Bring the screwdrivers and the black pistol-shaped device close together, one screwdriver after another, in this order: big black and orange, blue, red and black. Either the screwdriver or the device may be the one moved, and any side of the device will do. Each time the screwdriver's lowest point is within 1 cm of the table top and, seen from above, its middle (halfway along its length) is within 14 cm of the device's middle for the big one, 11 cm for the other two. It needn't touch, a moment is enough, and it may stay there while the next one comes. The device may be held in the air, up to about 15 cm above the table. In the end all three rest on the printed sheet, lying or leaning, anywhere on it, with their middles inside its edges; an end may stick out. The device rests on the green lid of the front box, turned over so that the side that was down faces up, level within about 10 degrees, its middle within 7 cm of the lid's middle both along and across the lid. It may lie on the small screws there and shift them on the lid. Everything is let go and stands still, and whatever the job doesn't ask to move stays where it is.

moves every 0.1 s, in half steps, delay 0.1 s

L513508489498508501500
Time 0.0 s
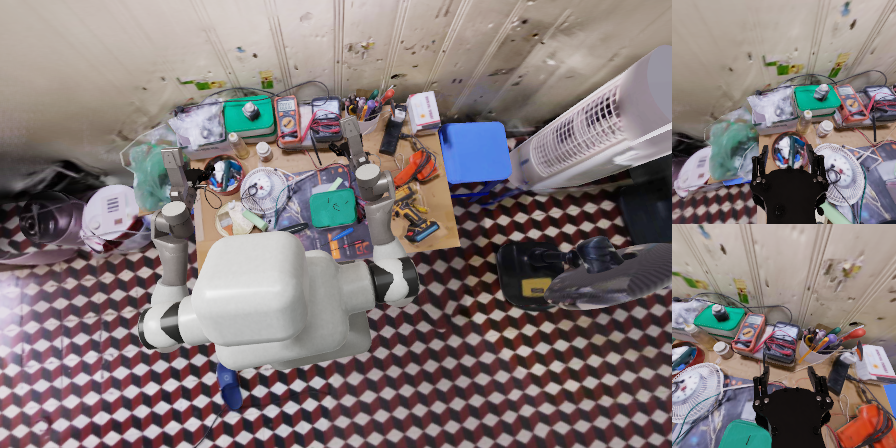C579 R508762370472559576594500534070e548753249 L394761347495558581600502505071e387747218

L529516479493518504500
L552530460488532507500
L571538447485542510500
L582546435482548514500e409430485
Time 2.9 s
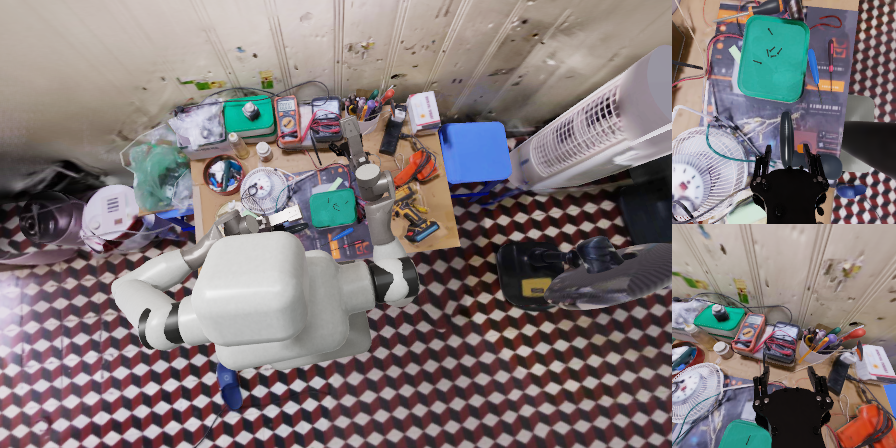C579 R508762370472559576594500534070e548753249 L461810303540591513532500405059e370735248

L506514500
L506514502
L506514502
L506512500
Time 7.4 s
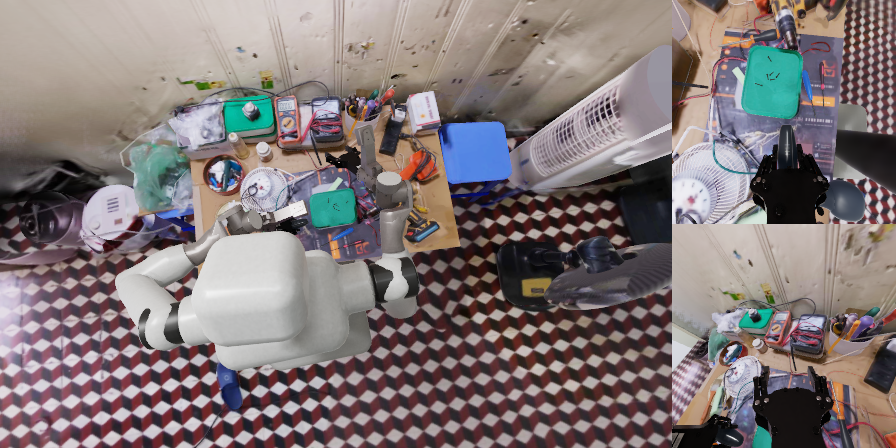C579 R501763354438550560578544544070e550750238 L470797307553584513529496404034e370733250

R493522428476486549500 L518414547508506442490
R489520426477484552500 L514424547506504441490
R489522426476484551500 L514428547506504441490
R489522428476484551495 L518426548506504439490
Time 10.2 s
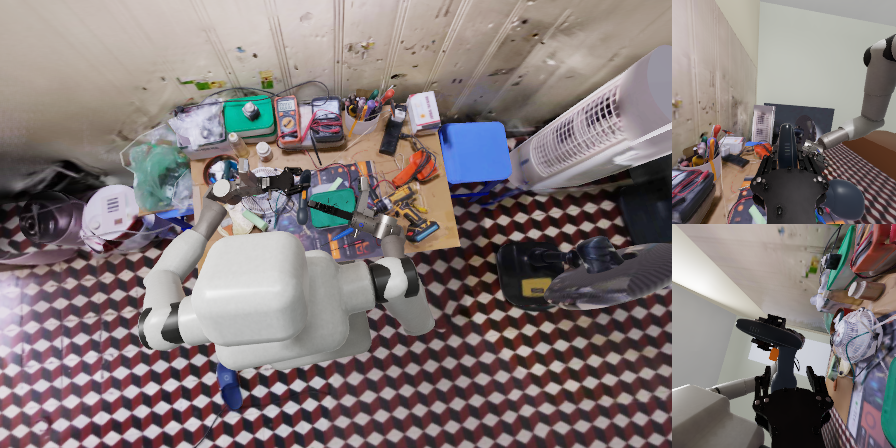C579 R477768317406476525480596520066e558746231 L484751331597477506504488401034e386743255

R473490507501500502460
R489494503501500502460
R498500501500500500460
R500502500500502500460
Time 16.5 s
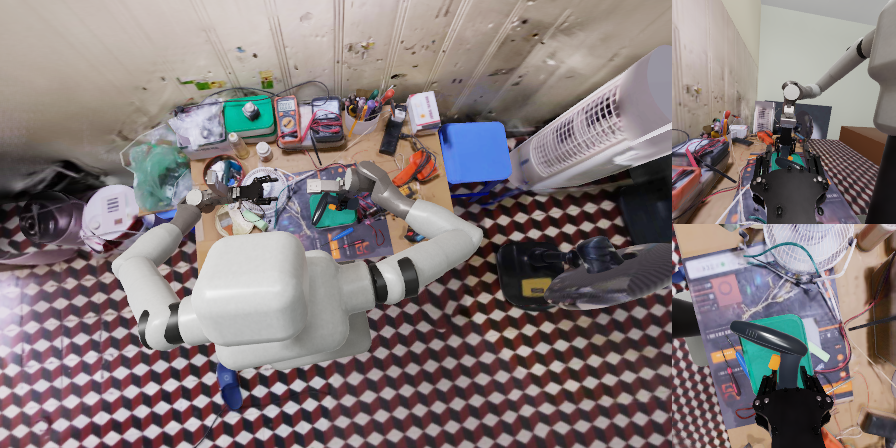C579 R505804327476597501504501600042e585723281 L457766327597477506503488401058e374729264

R503504503
R503502503
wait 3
R502506501
R501508502
R500510500
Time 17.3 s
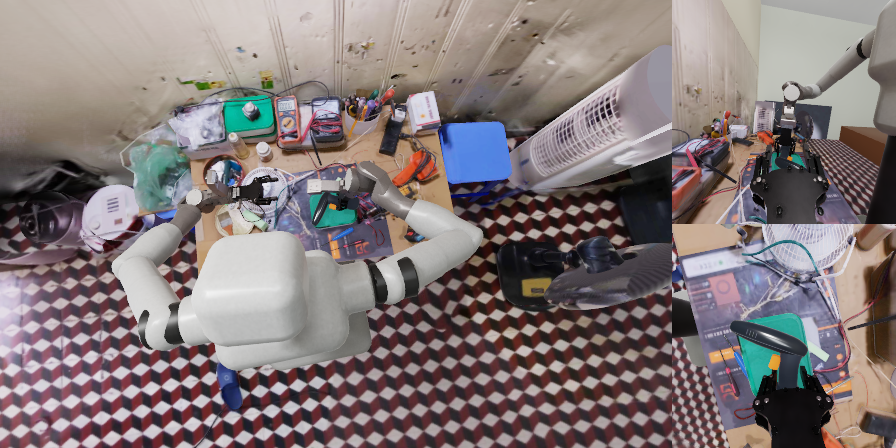C579 R505805327476597501505500600042e584723280 L457766327597477506503488401058e374729264

R498510499
R499510498
R501510498
R500510500
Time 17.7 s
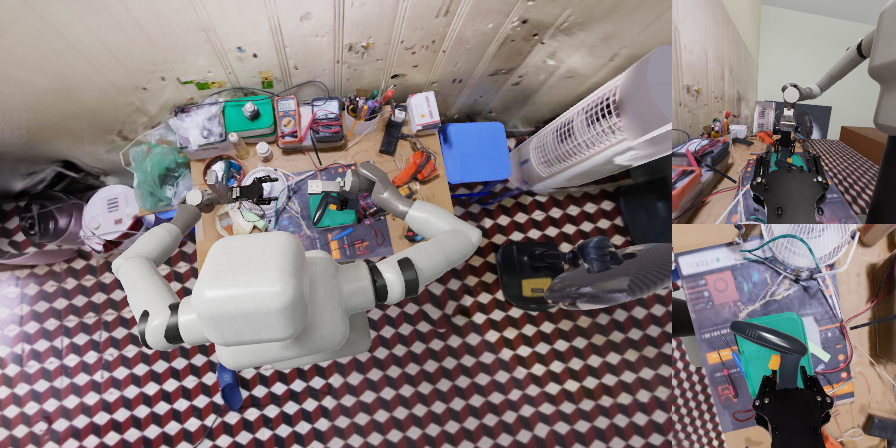C579 R505807327476597501504500600042e584724280 L457766327597477506503488401058e374729264

R500512500
R500500500
R500500500
hold
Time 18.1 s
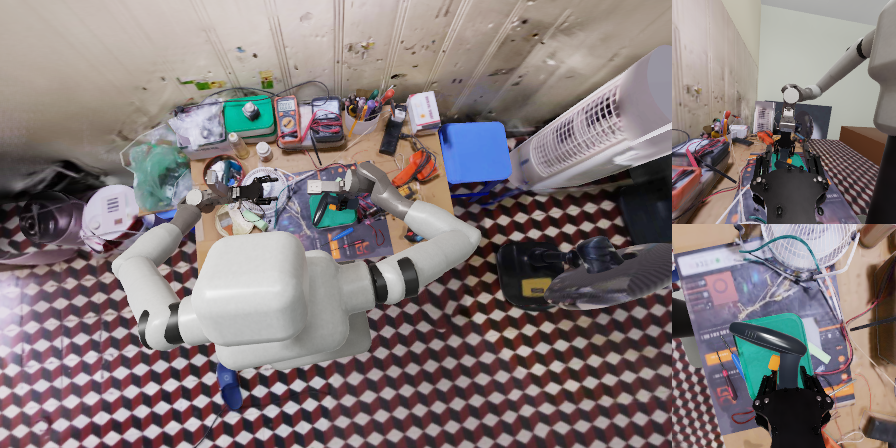C579 R505807328476597501504500600041e584724280 L457766327597477506503488401058e374729264

hold
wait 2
R500500500500500500514
R500500500500500500513
R500500500500500500512
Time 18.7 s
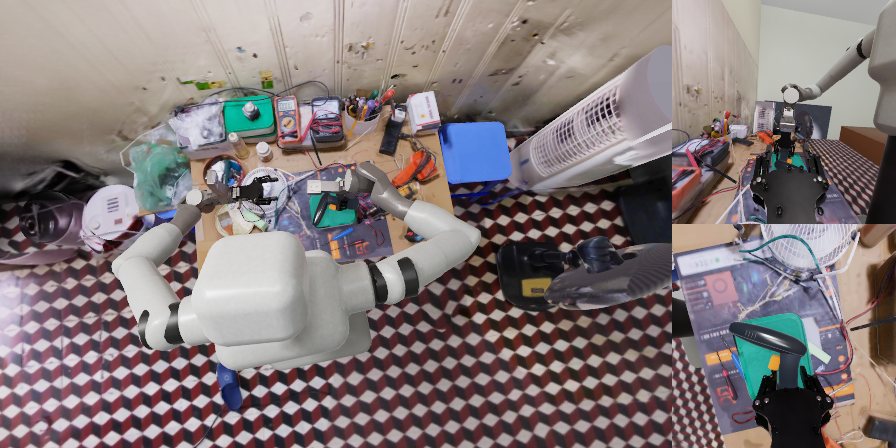C579 R505807328476597501504500600050e584724280 L457766327597477506503488401058e374729264

hold
hold
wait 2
R506480500
R511458499
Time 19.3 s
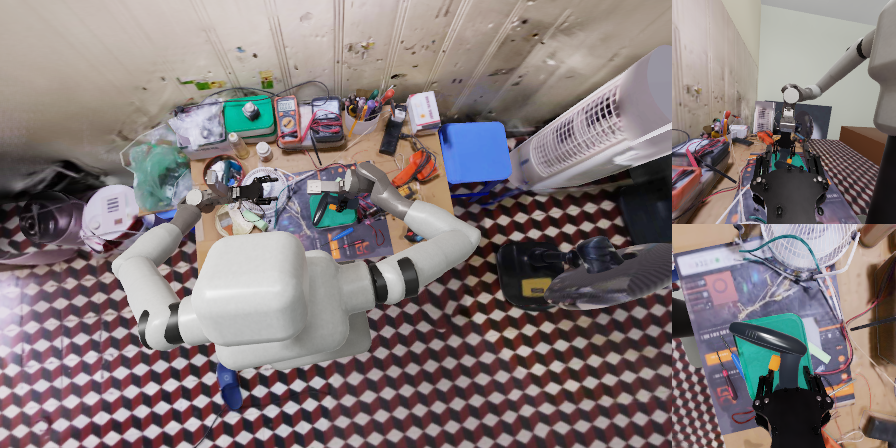C579 R505807327476597500504501600053e585723280 L457766327597477506503488401058e374729264

R514424504
R514402504
R511412507
R506432508
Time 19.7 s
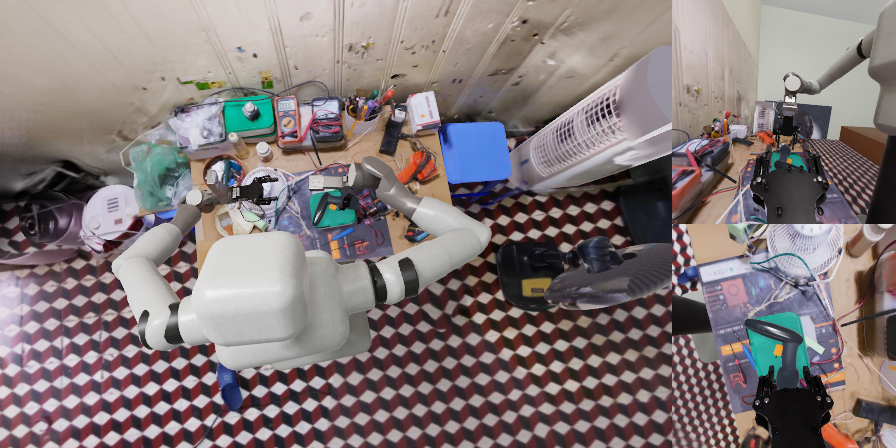C579 R507791327476597500504501600053e588718281 L457766327597477506503488401058e374729264

R503464505
R501486504
hold
hold
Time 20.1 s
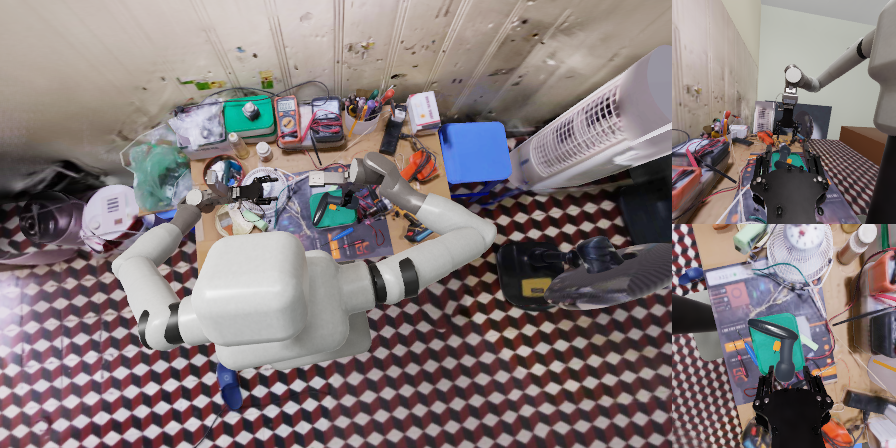C579 R508786327476597501504500600053e590715282 L457766327597477506503488401058e374729264

hold
hold
hold
hold
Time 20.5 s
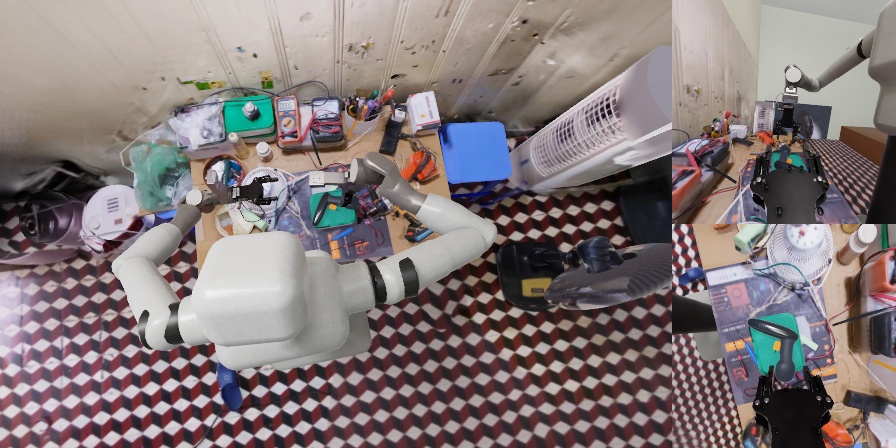C579 R508786327476597501504500600053e590715282 L457766327597477506503488401058e374729264

hold
hold
hold
hold
